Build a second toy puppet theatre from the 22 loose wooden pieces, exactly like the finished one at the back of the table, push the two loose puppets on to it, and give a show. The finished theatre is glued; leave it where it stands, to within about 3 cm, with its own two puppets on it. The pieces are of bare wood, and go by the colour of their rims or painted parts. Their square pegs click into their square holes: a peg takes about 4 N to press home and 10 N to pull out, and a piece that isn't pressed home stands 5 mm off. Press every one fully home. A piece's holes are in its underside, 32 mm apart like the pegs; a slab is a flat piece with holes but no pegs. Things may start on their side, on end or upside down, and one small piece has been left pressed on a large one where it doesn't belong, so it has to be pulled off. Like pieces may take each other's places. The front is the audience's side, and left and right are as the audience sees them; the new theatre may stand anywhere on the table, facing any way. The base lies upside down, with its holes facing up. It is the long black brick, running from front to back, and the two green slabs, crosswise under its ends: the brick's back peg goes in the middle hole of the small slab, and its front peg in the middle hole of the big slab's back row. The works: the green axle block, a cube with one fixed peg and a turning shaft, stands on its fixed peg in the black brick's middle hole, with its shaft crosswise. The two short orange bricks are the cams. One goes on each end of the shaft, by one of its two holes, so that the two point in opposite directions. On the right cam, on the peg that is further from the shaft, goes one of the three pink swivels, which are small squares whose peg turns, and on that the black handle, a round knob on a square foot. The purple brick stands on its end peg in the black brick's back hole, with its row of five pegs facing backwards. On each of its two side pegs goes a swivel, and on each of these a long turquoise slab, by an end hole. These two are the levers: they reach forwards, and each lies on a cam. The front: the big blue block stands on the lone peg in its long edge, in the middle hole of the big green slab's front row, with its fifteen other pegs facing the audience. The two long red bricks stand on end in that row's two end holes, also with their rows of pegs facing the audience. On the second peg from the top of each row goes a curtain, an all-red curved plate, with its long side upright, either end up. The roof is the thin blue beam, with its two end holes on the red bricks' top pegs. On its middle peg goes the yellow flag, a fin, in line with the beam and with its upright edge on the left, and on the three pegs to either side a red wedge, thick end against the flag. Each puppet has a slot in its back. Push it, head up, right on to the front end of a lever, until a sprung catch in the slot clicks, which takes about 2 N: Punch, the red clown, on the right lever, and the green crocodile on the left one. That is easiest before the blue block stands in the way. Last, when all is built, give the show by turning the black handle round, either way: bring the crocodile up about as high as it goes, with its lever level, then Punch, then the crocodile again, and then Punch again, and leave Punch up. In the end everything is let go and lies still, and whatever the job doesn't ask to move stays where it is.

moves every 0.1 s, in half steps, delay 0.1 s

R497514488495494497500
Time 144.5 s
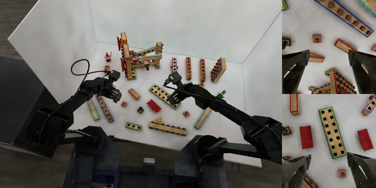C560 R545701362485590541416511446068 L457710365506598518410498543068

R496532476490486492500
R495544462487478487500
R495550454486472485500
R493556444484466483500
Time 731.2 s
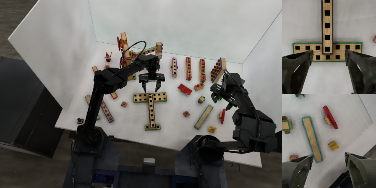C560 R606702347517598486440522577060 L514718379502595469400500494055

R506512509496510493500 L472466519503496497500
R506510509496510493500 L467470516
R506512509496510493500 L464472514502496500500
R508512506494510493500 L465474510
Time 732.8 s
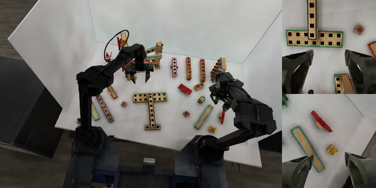C560 R608708348526593475463534586060 L498703386507597476401505491055

R506512507498510492500 L459486510
R506512507498508490500 L459486510504496499500
R505512505496508491500 L459486508504496501500
R504512509498508490500 L459484508504496501500
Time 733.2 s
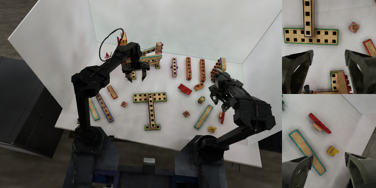C560 R609710348529592473469536588060 L493701387508597478401506490055

R506512507498508490500 L461486507504496499500
R505510505498506492500 L464490506
R505510505498508492500 L461492507502496500500
R506510507498508492500 L462492503504498501500
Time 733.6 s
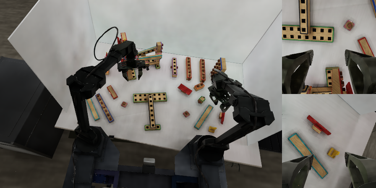C560 R609711349532590471475538589060 L488698387509598481401507489055

R504510507498506490500 L457492502504498501500
R505512505498508490500 L457492502504498501500
R506510507500508490500 L457490502504496499500
R506510507500508490500 L456492504
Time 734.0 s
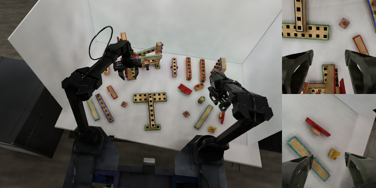C560 R610713349535588468481539590060 L482696388509598483401507488055

R507512504500508490500 L458492504504496501500
R506510507498506490500 L464496502
R504510507500506490500 L463496498
R506510507500506490500 L461496499502496501500
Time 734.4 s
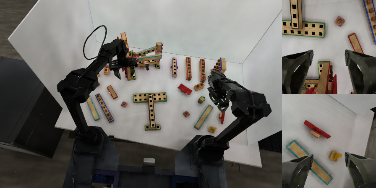C560 R610715349538586467488540591060 L477694388510598486401508487055

R504510507500506490500 L456496496
R505510505500506490500 L456496496504496501500
R504510507500506490500 L456496498
R505512505500508490500 L456496498504496501500
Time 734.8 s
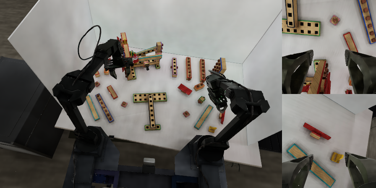C560 R611716350541585465494540591060 L472693387510599488401509486055

R506512507499506488500 L458498495
R505510505500504490500 L462498496502498501500
R505510505500504490500 L462498496502496501500
R506510507502506489500 L462500495502496501500
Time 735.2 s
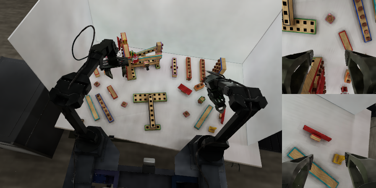C560 R611718350544582464499540592060 L466691387510599491402509485055

R503512505502506489500 L457500492503498503500
R504510507501506487500 L457500492504498501500
R504510507501506487500 L457502492502496501500
R505512505499506488500 L457500492502496501500
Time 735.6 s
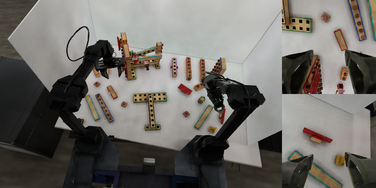C560 R612720351547580463506539592060 L461690386510599494402509485055

R506510507501504487500 L459502491503496503500
R506508507502504489500 L464502494
R503510505500504490500 L463504492503498503500
R503510505502504489500 L462504488
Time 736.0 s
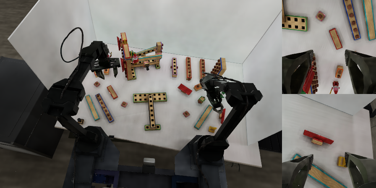C560 R612721352550578462511537592060 L456689384510599497402509484055

R503512503502506489500 L460504487503496503500
R503512505502504489500 L458506485
R505512505501504487500 L459504485502496501500
R503510505503504487500 L459506485502496501500
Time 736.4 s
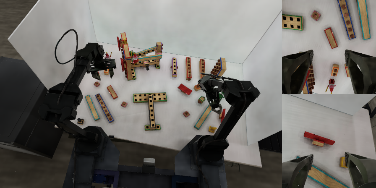C560 R612723352553575462516535592060 L450688382509600500402509483055

R503510505503504487500 L459504485503496503500
R505508503502504489500 L464506488
R503510503502504489500 L468508485501498504500
R503510503502504489500 L465510483
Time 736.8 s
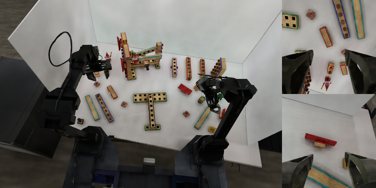C560 R613725353557573462521532592060 L445687380508600503402508482055

R503512503504504489500 L463510482501496504500
R503510505503504487500 L462510480
R503510505503504487500 L463508482501496504500
R503512503503504487500 L463508482503496503500
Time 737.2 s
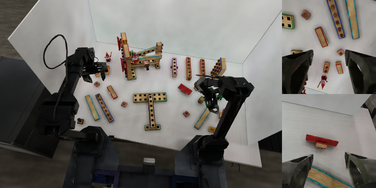C560 R613726353560570462525528593060 L440686377507600506402508481055

R503510505503502487500 L462510480
R505508503502502489500 L467512483499496502500
R503508503504502489500 L467512483501496504500
R503510503504502489500 L468514479
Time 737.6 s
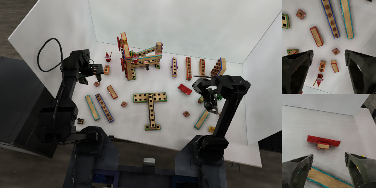C560 R613728354563568463529524593060 L436686374505599509402507480055

R501510504504502489500 L468514477501496504500
R503512505504502489500 L465514475499496504500
R503512505506502488500 L468512477501496504500
R503512505506504488500 L468512477
